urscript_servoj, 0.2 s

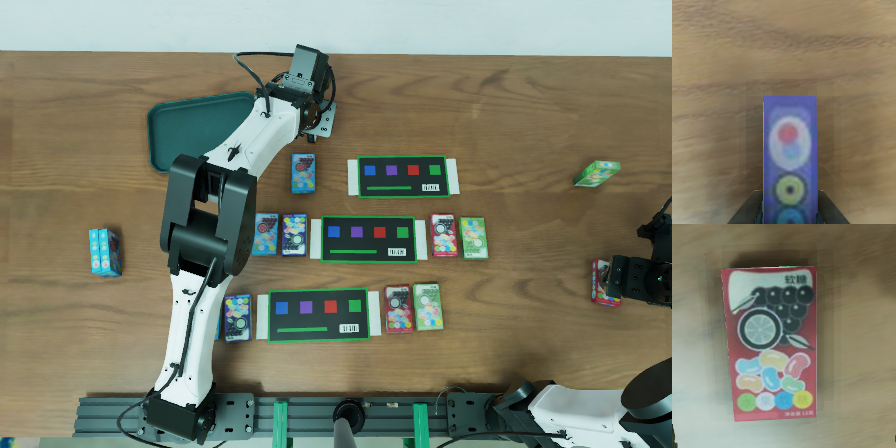R joints -49 92 57 -43 -3 -37, 209 -484 74, 16 -12 -98, -23 -97 8, 80. L joints -19 142 114 -32 -1 -4, 567 67 35, 49 -13 -86, -23 -97 2, 16. Camera 65 32 799, 33 -1 -94, 0 -100 1
servoj([-0.8605, 1.6137, 0.9937, -0.7542, -0.0526, -0.6388]) # right
rq_move(30) # right
servoj([-0.3372, 2.4835, 1.9883, -0.5547, -0.0165, -0.0783]) # left
rq_move(210) # left

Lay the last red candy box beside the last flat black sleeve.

servoj([-0.8629, 1.7321, 0.9976, -0.6955, -0.0965, -0.6514]) # right
servoj([-0.3371, 2.4625, 2.0251, -0.6146, -0.0155, -0.0776]) # left
rq_move(215) # left
